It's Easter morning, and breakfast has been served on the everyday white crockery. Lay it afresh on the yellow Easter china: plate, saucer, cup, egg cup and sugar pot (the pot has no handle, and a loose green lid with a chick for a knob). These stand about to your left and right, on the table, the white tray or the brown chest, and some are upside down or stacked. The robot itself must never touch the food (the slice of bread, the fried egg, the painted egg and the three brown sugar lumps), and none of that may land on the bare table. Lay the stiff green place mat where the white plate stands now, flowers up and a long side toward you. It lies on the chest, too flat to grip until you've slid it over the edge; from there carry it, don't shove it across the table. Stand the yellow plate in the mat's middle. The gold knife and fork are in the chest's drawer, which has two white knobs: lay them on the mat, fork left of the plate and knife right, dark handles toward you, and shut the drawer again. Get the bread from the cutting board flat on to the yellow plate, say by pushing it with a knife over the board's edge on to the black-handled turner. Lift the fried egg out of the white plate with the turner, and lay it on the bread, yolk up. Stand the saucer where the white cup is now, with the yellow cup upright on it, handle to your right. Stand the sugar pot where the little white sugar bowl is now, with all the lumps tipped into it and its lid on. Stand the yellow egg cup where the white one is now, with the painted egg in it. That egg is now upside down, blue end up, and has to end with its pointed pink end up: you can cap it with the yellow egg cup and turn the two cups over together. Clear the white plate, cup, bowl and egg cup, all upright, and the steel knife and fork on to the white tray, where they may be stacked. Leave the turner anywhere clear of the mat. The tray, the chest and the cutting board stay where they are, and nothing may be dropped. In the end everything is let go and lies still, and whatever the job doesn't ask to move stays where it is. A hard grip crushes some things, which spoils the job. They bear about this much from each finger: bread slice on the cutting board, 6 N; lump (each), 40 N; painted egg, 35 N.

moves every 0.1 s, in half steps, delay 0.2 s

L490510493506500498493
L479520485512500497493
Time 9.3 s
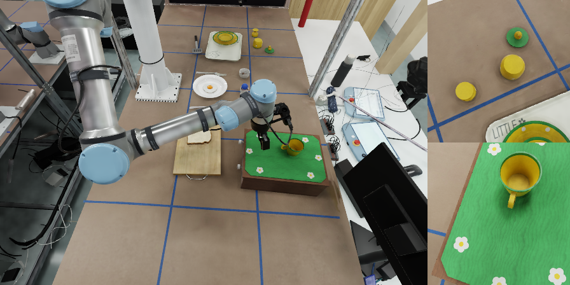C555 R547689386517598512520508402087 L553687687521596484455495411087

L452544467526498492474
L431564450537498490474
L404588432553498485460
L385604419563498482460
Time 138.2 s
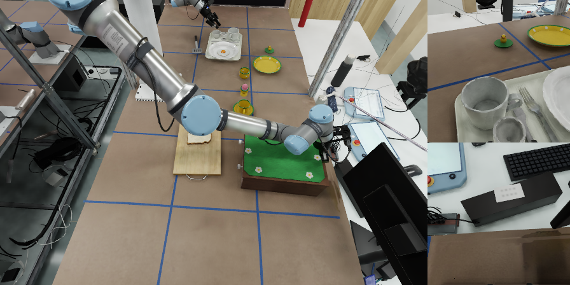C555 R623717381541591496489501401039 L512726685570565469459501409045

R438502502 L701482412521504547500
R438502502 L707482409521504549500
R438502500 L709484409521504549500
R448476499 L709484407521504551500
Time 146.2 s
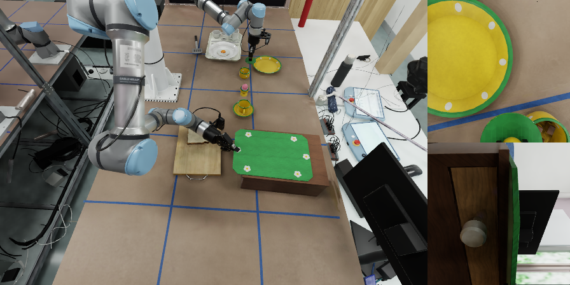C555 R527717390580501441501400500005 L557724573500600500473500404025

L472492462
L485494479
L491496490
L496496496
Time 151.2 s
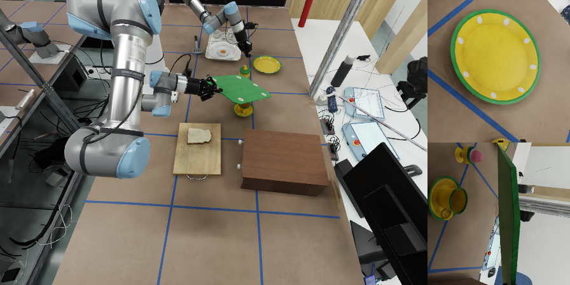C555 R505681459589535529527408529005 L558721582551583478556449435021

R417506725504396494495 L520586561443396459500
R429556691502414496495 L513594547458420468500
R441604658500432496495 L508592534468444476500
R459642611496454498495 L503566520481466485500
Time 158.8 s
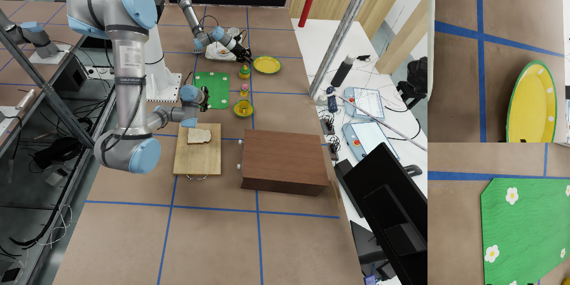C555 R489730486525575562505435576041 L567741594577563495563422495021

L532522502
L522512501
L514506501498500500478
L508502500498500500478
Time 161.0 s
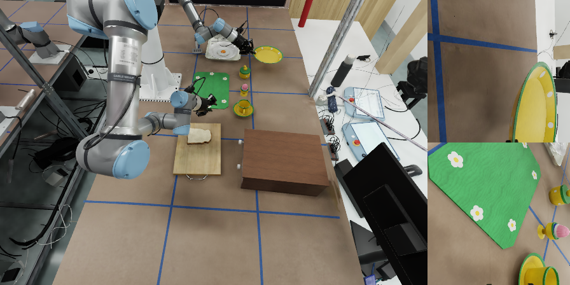C555 R499722463552569551567431525041 L565720590581558487557418491004

R552456371545624541500 L302482406500544500496
R552456371544624539500 L298490404500546500496
R552458371544624539500 L296494404500546500496
R550460371544626539500 L294496404500546500496
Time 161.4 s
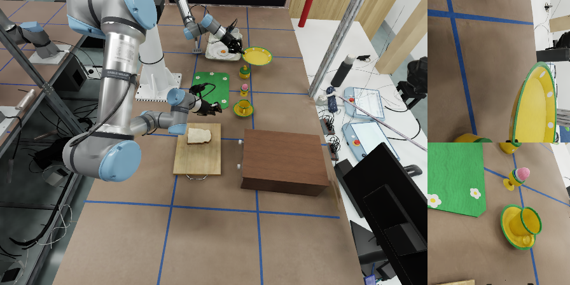C555 R505717449561571534579444474041 L543717579577558474554418481004

R550464371544626539500 L294496404500546500496
R548468371545626541500 L294496404500546500496
R548474371545626541500 L294498406500546498496
R546480371545626541500 L294498406500544498496
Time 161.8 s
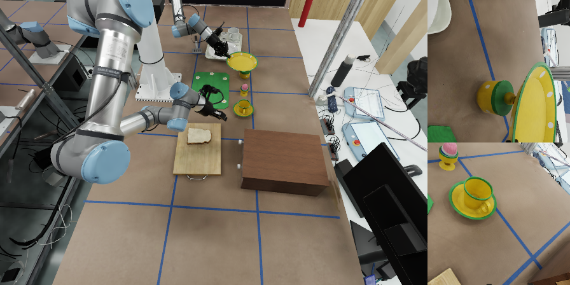C555 R512713434562577515560466428041 L518717568571558459550418471004

R543486381542618540500 L296514406498544498496
R542492391540610536500 L298526408498544500496
R533496412532590530500 L335568426498538500496
R526500428525572523500 L372606444500532500496
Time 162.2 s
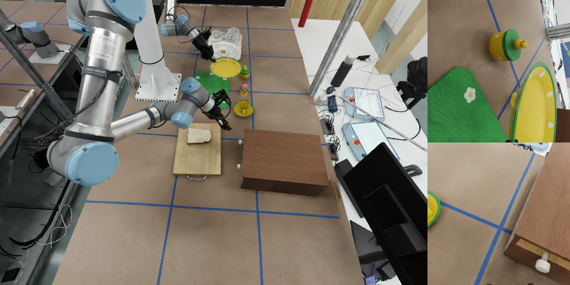C555 R517711418551586501520489403041 L494718556562557447543418462004

R517500453517548515500 L418620463500522500496
R510500471511528509500 L451620477500514500496
R505500484506516506500 L473604488500508500496
R504500492502508502500 L486588493
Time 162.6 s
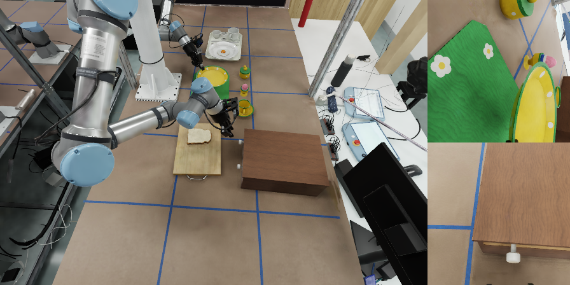C555 R520711411543590496493499400041 L479730550555557439538418457004

R502500496 L492570496
L494558498
L496546498
L496538498
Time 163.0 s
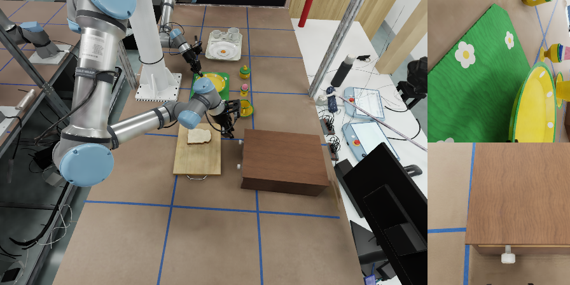C555 R520711410542591496490500401041 L478740549554557438537418457004

L496526498
L498518498
L498510498
L498506498
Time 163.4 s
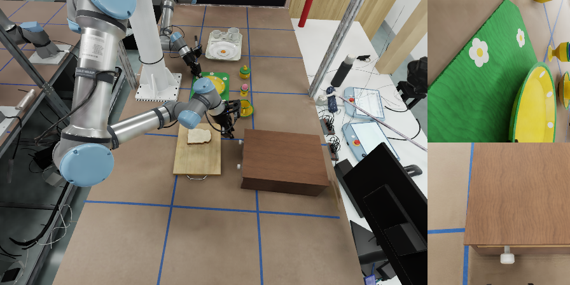C555 R520711409542591496489500401041 L478744549554557438537418457004

L498504500
hold
hold
hold
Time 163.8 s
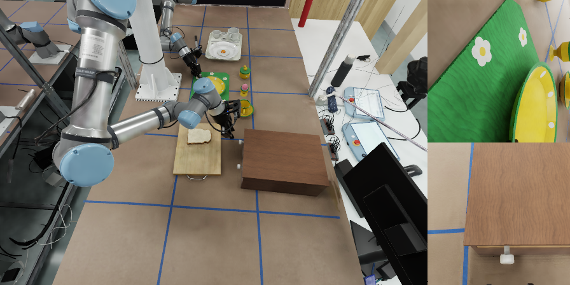C555 R520711409542591496489500401041 L478745549554557438537418457004

R510512499 L496498500500500500514
R522526497 L496496502500500500510
R540548496 L490486509500500500510
R552568493 L485478517500500500510
R554574493 L476464530
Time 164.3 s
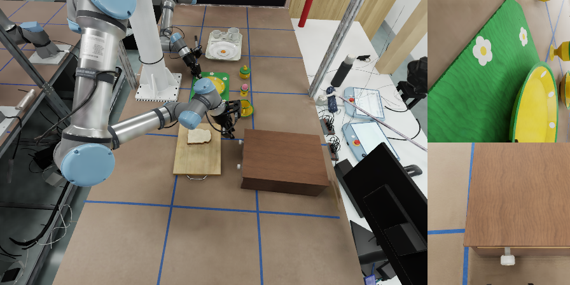C555 R522713409542591496490500401041 L477745549554557438537418457014

R550576493 L466452540
R542568493 L461428546
R534560494 L461406548
R522542497500500502460 L466408540
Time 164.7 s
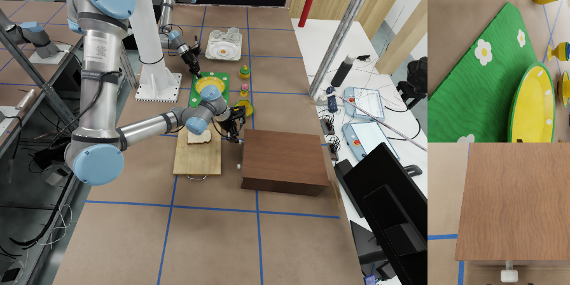C555 R528721409542591496490500401041 L474740553554557438537418456014

R514528497500500502460 L474414532
R506514500500500502460 L483438521
R502504500 L491460513
R500500500500500500470 L496476506
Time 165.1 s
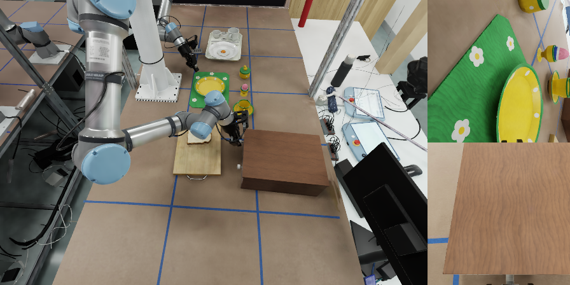C555 R531726408542591496490500401030 L470730557554557438537418456014

R500500500500500500477 L500488504
R500500500500500500477 L500492502
R500500500500500500477 L502494502
L502496500
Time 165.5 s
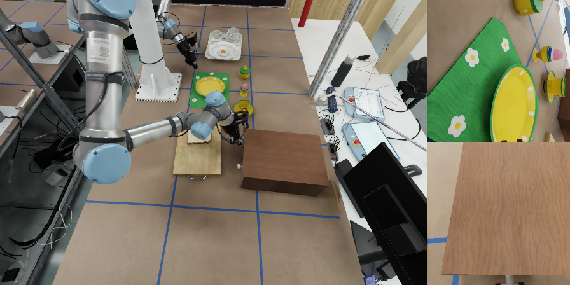C555 R531726408542591496490500401023 L469728558554557438537418456014

hold
hold
hold
R482500501
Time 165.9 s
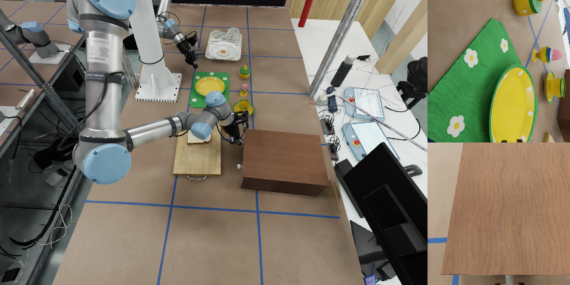C555 R531726408542591496490500401023 L469727558554557438537418457014

R466500502
R440498506
R422498507
R408498510
R400498510
R398498510
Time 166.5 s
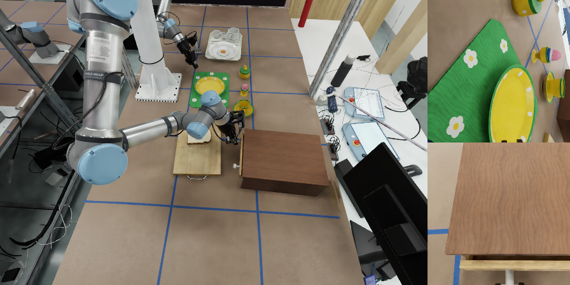C555 R523726409542591496490500401023 L470727558554557438537418457014

R396498510
R396498510
R394498510
R394498510
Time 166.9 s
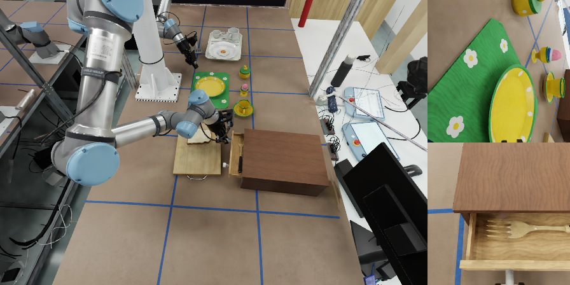C555 R511726410542591496490500401023 L470727558554557438537418457014

R394498510
R404498508
R416498507
R440500506
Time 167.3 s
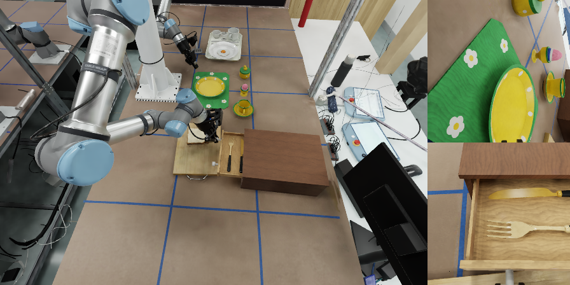C555 R498726412542591496490500401023 L470727558554557438537418457014

R462500502
R478500501
R490500499
R494500498
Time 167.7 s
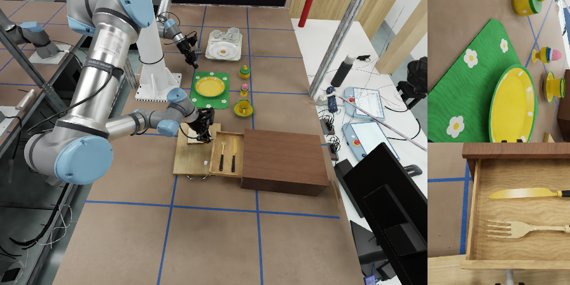C555 R492726413542591496490500400023 L470727558554557438537418457014

hold
hold
hold
hold
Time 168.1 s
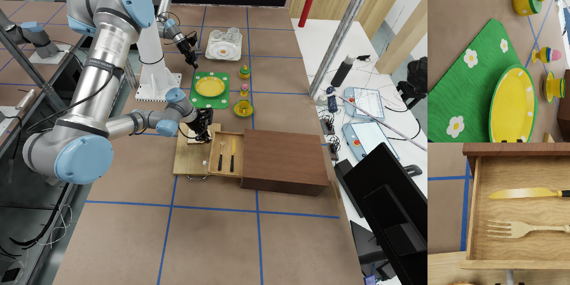C555 R491726413542591496490500400023 L470727558554557438537418457014

hold
R502500500500500500514 L497500518504508498500
R502498500500500500513 L496500534508514494500
R502498500500500500513 L495502576515532485507
R502498500500500500513 L493502611523546479507
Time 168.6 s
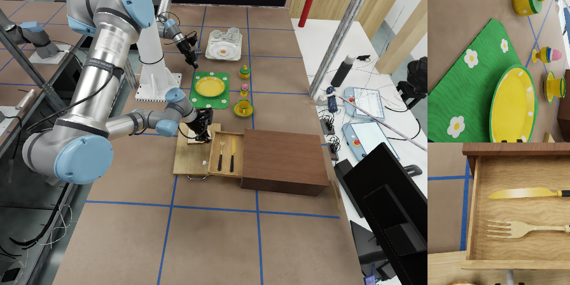C555 R491726413542591496490500401023 L469727559553558438536418455014

R494484500500500500512 L491502653530562470512
R484468503 L489502681536574464512
R480436493496484504500 L488502701538582460512
R475410483493468510500 L487502713540588458511
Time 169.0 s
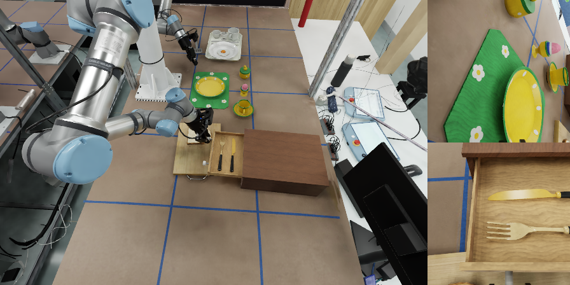C555 R491725412542591496490500401036 L468728573546559434518421442021

R494416464485438519500 L485500719542590457512
R515428447480412527500 L485500723544592457511
R532448434474392532500 L483500723544592457508
R546464425472380536500 L483500725543592455508
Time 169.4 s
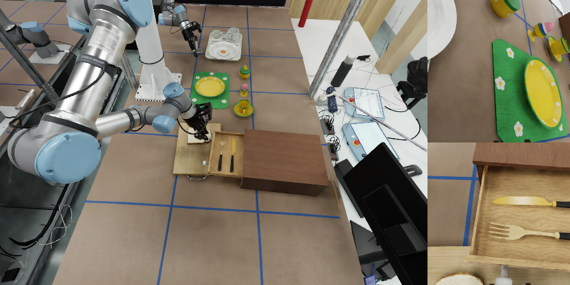C555 R489715409538593498506496400036 L467729599531565430481432429032

R553472423472374538500 L484502727543592455500
R557478420470370540500 L484504729543592455500
R561480416470366540500 L486506729544592457500
R563480414470364542500 L486506729544590457500
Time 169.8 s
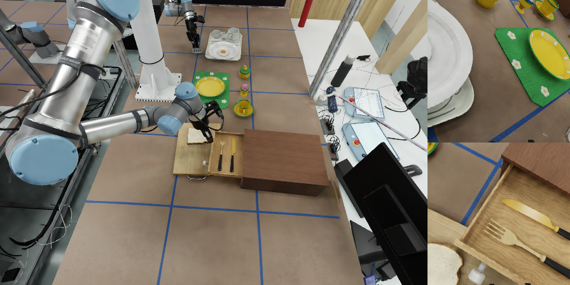C555 R494711400524597501552488415036 L465729626517573434443453433040

R563480416470366542500 L486506729544590457500
R561480416472370542500 L484504729544590457500
R552482429476388535500 L485504715542586459500
R543486441480406531500 L486504703538580464500
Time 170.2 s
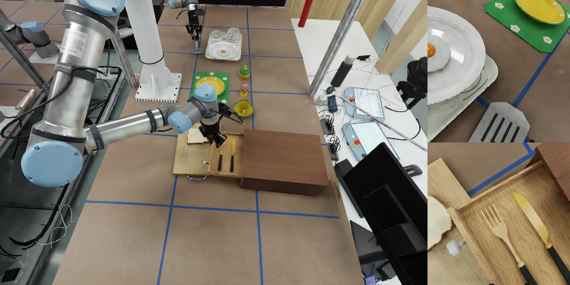C555 R501710391509600497586490451036 L463730653508582443414477454040

R530490460487434523500 L490502665532566470500
R517494477493460514500 L492502631525552476500
R509496489496478508500 L495502586517534485500
R504500496498490504500 L497502554510520491500
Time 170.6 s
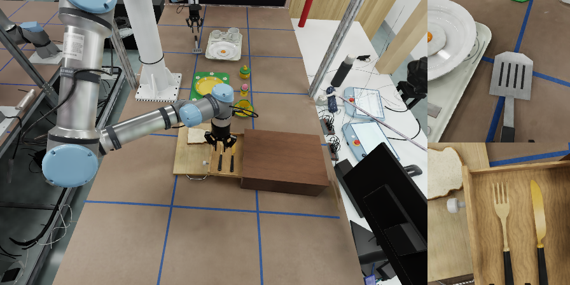C555 R506708385500600491599499485036 L462731675504589454402495482040

L498502530506510496500
L499500516504504498500
L501500510
L500500506
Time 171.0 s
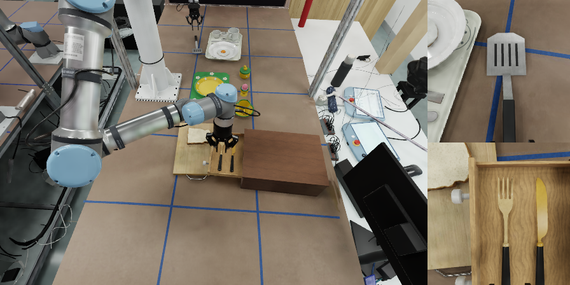C555 R506708384499599490599500490036 L461731681504590457401499490040

hold
hold
hold
hold
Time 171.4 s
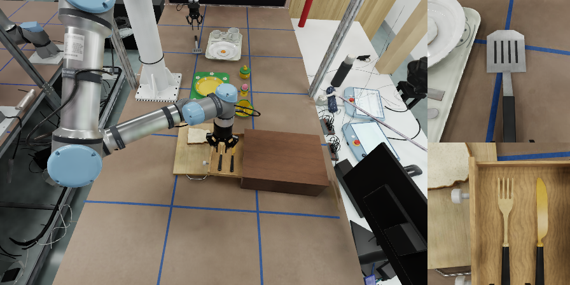C555 R506708384498599490599501490036 L461731682504591458401500490040

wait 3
R500516502
R500532506
R498560508
R499582510
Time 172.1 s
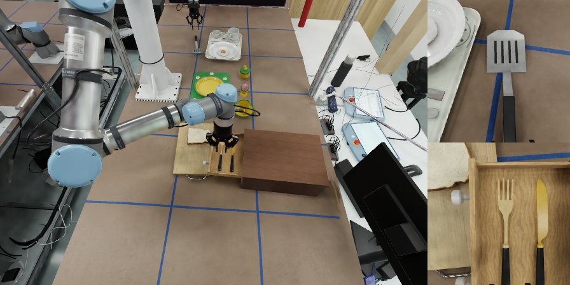C555 R506709385499600490599500490036 L461731682504591458401500490040

R498588506
R498588502
R498578498
R498568496
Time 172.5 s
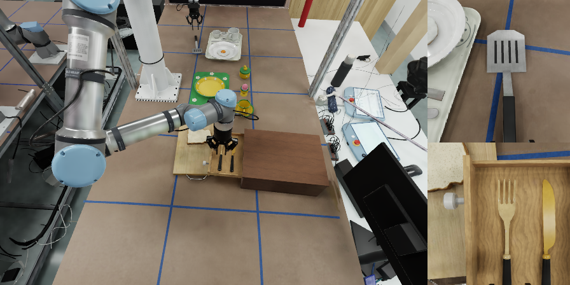C555 R506718386499600490599500490036 L461731682504591458401500490040

R498548496
R500532496
R500518496500500500464
R500508498500500500464
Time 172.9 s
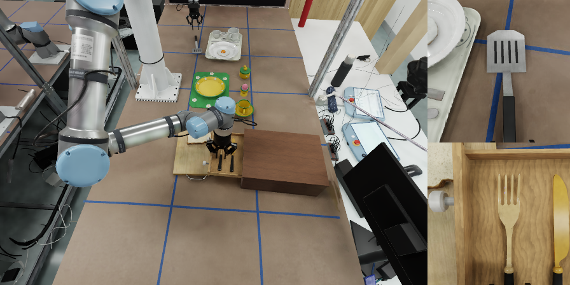C555 R506726386499600490599500490036 L461731682504591458401500490040

R500504498500500500464
hold
R500500498500500500475
R500500498500500500488
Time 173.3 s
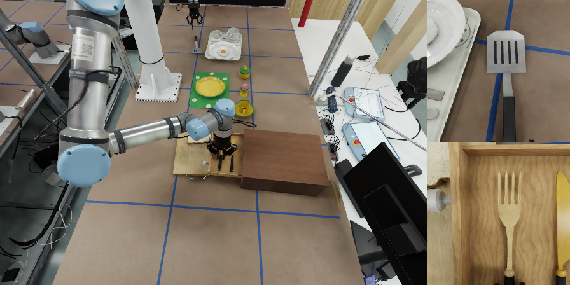C555 R506727385499600490599500490012 L461731682504591458401500490040

R500500498500500500488
R500482498500500500488
R500466498
R500436498
R500412500
R496404538500510500490
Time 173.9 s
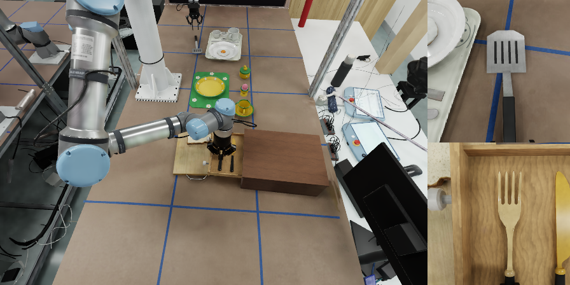C555 R506724385499600490599500490012 L461731682504591458401500490040

R490404575500518500490
R486424627500530500490
R482444667500540500490
R478466696500546500490
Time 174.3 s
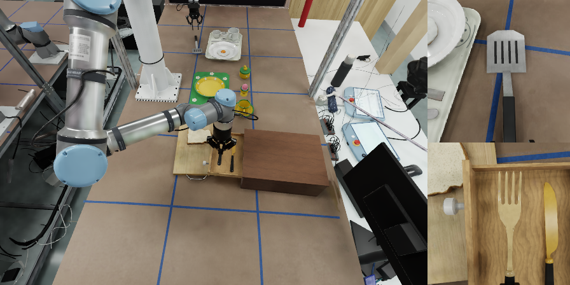C555 R506714390498599490599500485012 L461731682504591458401500490040

R475480710500550500490
R473490718500552500490
R471494722500552500490
R471496724500552500490
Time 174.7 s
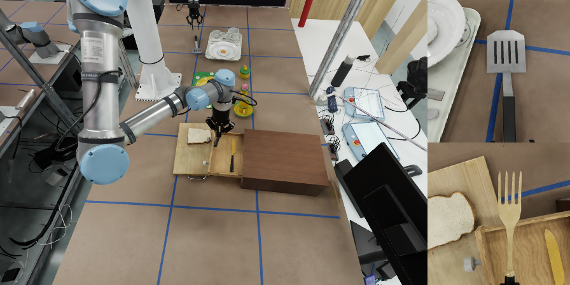C555 R503710414496599491594501466012 L461731682504591458401500490040

R471498726500552500490
R471498726500552500490
R471498726500552500490
R473500724500552500490
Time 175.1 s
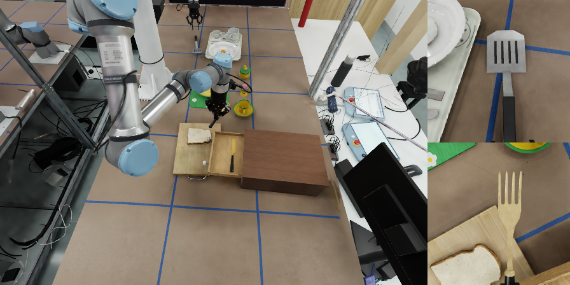C555 R500710441494599492584501446012 L461731682504591458401500490040

R473500724500552500490
R473500724500554500490
R471498724500554500490
R471498726500554500490
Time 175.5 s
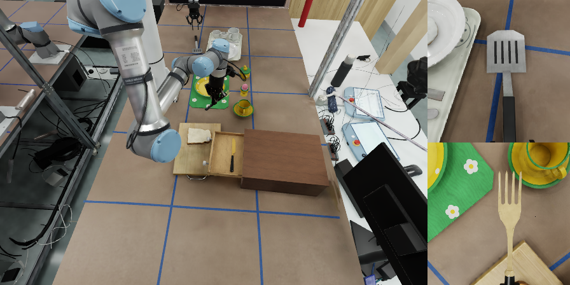C555 R497710468492599493571501429012 L461731682504591458401500490040

R471498726500554500490
R471498726500552500490
R473498726500552500490
R473498724500552500490
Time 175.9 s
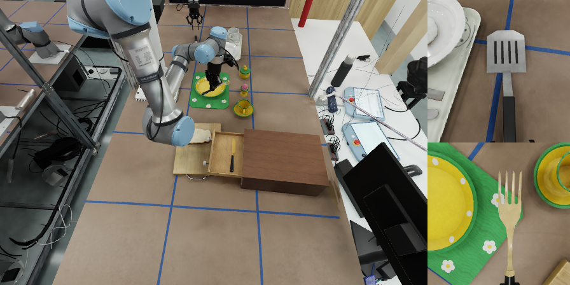C555 R494711495491599495553500415012 L461731682504591458401500490040

R473498724500552500490
R473502724500552500490
R473506726500552500490
R473528720500552500490
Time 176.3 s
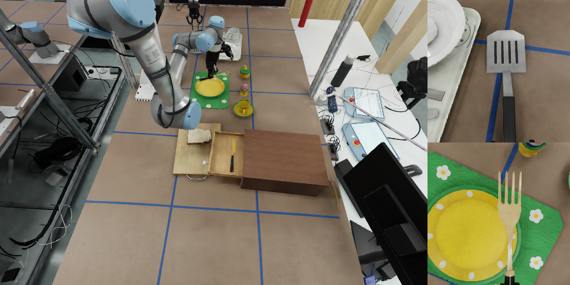C555 R491711521490599497533500406012 L461731682504591458401500490040

R475548716500550500490
R478586694500546500490
R478618674500540500490
R483642645500534500490
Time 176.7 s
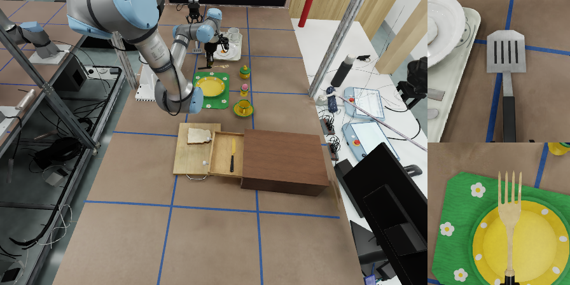C555 R488716547490599499512500401012 L461731682504591458401500490040

R483656621500528500490
R487648587502520500490
R492636561502514500490
R494606536502508500490
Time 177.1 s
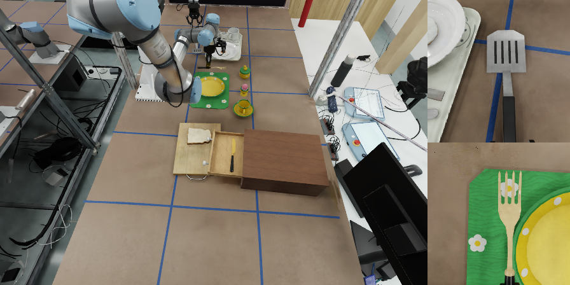C555 R486733564489599500498500400012 L461731682504591458401500490040

R497582522
R499552512
R500528508
R500512506
